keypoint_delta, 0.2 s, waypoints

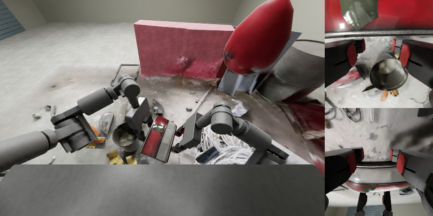R 96 756 317, -30 95 9, -30 0 -95, 106. L -109 751 387, 13 99 -7, -41 -1 -91, 106. Base. Camera 995, 0 77 64, 100 0 0

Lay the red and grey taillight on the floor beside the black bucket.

R503512501496499500502500498 L501512495504500504495499498 B500500500
